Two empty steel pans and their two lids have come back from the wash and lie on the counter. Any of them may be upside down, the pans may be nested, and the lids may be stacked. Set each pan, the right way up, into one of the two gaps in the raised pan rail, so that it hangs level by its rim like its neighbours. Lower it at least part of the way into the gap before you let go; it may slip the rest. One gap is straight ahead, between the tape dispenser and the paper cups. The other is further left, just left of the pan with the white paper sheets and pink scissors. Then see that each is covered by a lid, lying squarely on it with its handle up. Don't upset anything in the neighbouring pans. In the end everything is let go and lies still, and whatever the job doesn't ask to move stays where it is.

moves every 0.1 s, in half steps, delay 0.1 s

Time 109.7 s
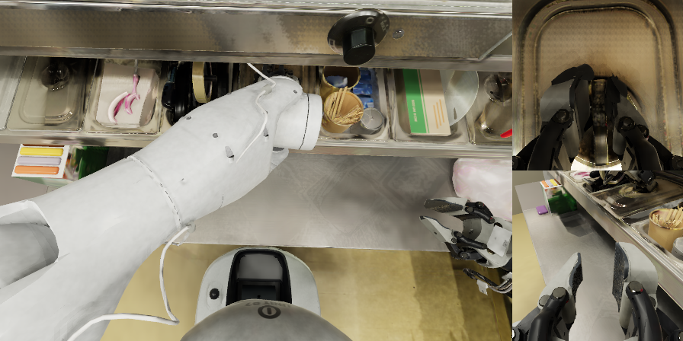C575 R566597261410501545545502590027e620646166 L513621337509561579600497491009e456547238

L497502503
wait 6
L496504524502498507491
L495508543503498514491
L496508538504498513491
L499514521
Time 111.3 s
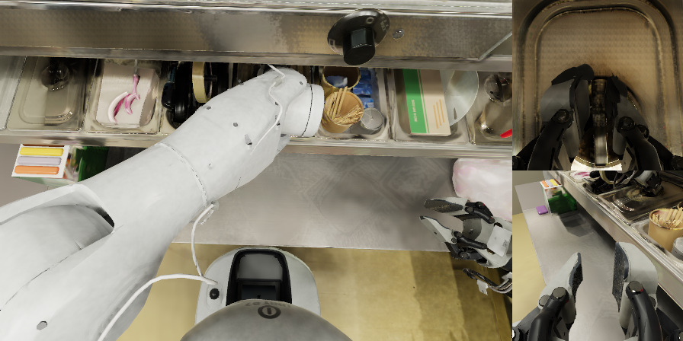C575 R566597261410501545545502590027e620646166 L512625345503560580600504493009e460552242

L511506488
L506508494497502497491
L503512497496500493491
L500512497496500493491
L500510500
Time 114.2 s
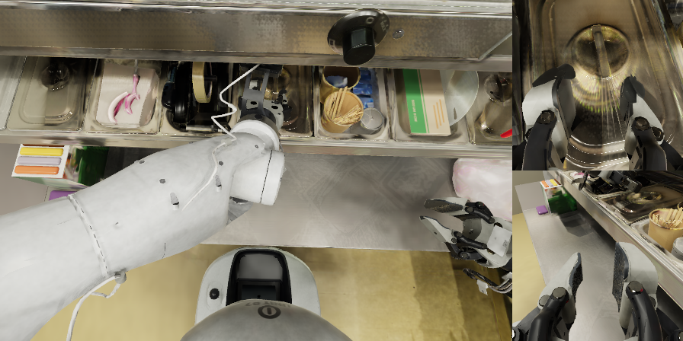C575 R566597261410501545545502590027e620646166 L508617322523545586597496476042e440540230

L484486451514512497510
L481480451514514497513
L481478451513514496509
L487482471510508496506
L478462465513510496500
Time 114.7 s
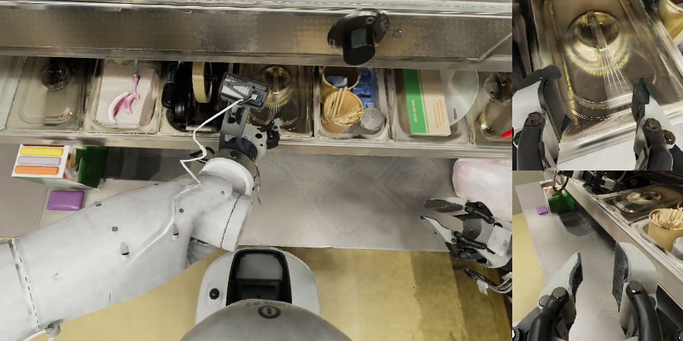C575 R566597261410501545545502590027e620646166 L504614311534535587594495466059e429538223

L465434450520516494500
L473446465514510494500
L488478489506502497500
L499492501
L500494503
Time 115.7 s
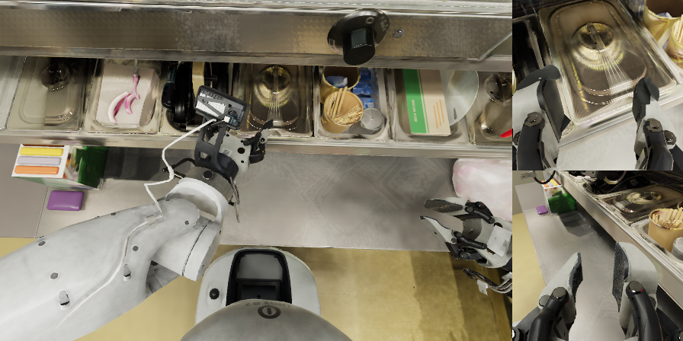C575 R566597261410501545545502590027e620646166 L500606304541527587591496459059e420536216

hold
hold
hold
hold
hold
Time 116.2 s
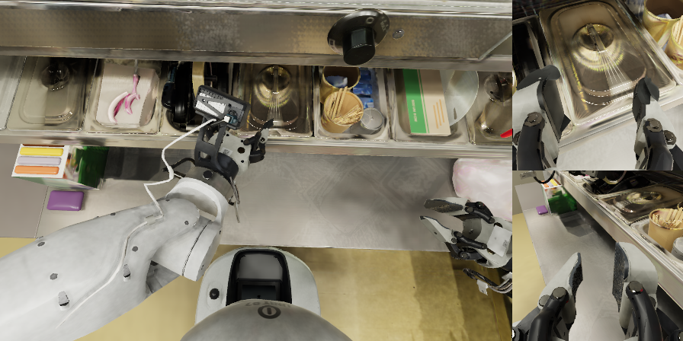C575 R566597261410501545545502590027e620646166 L500606305541527587591496459059e420536216

hold
hold
hold
hold
hold
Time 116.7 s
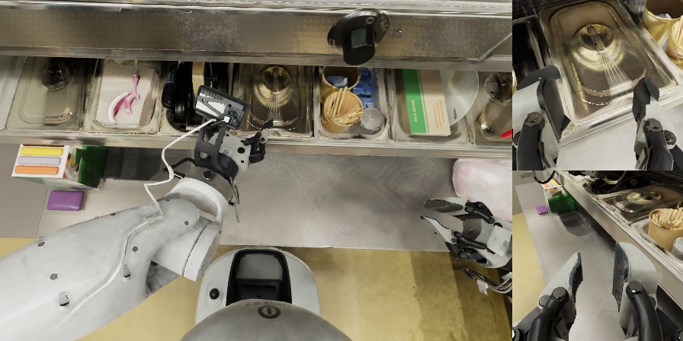C575 R566597261410501545545502590027e620646166 L500606304541527587591496459059e420536216

hold
hold
hold
hold
hold
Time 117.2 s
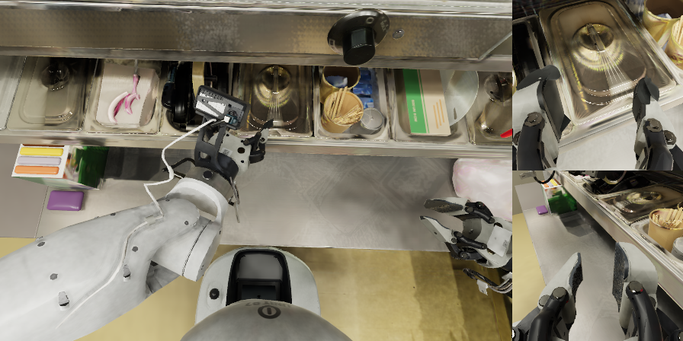C575 R566597261410501545545502590027e620646166 L500606304541527587591496459059e420536216

done
